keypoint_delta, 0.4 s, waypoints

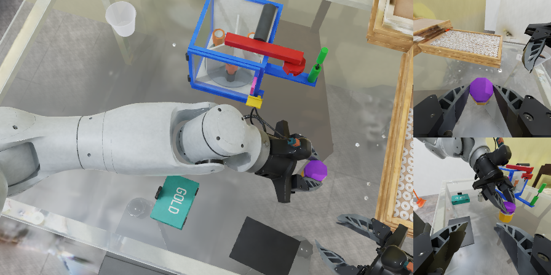R 221 716 74, -67 45 59, 66 0 75, 56. L 208 734 194, 80 60 -6, -5 -3 -100, 40. Camera 834, 0 94 34, 100 0 0

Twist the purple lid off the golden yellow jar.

R500500500497501496503500503 L381450613474505474485501390
